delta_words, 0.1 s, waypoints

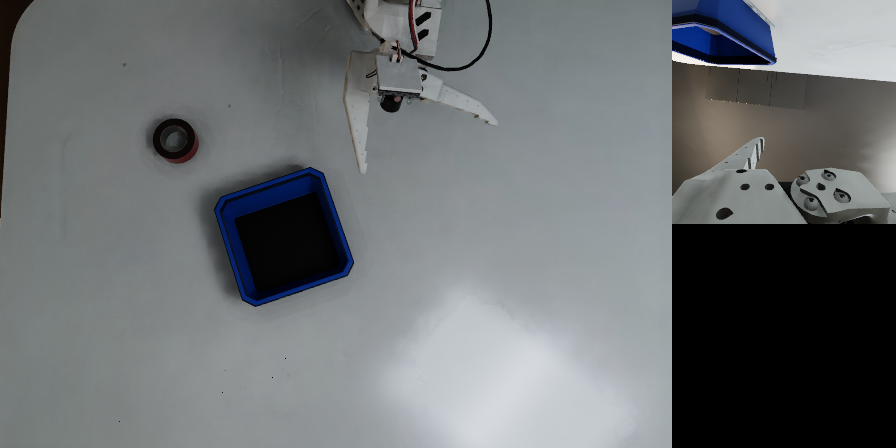R 31 556 146, -14 28 -95, 99 11 -11, 106. Camera 679, -2 99 17, 100 2 0

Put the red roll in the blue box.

R left 47 down 14 away 3 tipaway 4 cw 11 tipright 1 close 13
